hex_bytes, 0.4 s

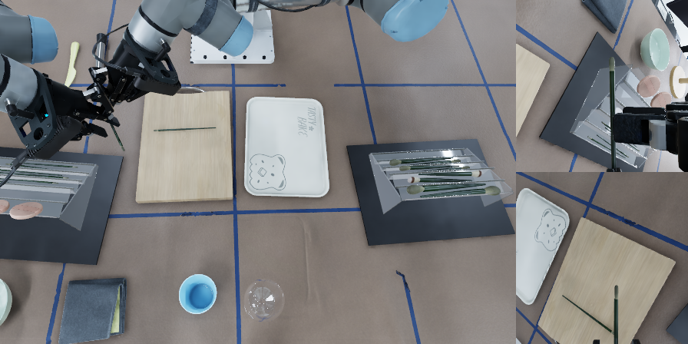R -264 579 350, 37 90 22, -77 43 -46, 32. L -277 587 402, -60 72 -35, -62 -69 -36, 3. Camera 808, 5 91 41, 100 -6 0

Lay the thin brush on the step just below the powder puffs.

7DF7F6871800800800C578078027FE800800800FF2
